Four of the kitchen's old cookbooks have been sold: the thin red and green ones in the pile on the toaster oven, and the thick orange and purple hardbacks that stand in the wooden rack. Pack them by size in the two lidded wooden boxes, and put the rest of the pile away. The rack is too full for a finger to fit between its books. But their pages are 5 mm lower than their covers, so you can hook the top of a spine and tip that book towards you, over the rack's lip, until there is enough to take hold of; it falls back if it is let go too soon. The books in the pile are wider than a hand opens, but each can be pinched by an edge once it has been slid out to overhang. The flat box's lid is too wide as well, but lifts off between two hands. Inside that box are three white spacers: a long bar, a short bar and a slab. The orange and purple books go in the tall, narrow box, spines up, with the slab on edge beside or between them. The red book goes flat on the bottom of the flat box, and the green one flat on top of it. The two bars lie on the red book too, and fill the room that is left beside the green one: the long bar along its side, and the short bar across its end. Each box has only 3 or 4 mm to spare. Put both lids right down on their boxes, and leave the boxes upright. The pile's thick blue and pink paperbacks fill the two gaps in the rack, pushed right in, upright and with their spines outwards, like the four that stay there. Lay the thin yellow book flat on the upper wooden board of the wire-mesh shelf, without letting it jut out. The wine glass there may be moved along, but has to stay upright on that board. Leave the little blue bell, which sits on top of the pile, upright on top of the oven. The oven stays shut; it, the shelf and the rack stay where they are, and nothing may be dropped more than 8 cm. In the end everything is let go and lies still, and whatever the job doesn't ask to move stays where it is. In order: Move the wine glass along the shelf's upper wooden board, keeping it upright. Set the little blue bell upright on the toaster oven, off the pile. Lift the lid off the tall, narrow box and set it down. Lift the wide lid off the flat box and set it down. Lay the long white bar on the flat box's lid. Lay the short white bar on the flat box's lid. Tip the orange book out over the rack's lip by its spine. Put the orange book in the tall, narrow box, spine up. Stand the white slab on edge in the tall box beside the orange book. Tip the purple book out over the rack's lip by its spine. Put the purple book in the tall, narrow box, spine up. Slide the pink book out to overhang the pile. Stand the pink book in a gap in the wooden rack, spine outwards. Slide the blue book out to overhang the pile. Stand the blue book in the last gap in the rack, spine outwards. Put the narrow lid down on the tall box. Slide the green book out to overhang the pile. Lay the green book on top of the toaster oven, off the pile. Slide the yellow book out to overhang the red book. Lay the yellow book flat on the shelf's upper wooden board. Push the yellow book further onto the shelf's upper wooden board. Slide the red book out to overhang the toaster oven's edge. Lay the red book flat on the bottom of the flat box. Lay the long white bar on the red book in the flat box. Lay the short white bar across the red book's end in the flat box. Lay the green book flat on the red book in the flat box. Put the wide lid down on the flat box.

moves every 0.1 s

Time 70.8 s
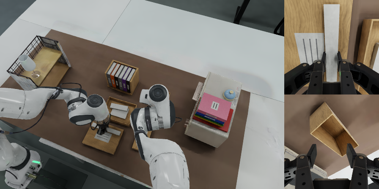C560 R517753380511594533445478581055e510661243 L439791359501600500533500594024e340665329

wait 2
L500499502
L500499502
L500499502
hold
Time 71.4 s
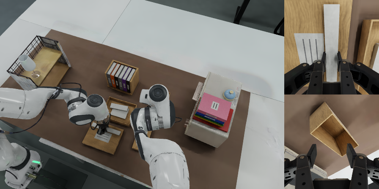C560 R517753380511594533445478581055e510661243 L439791359501600500533500594024e340665329

hold
hold
hold
L501499500500500500519
L501499500500500500519
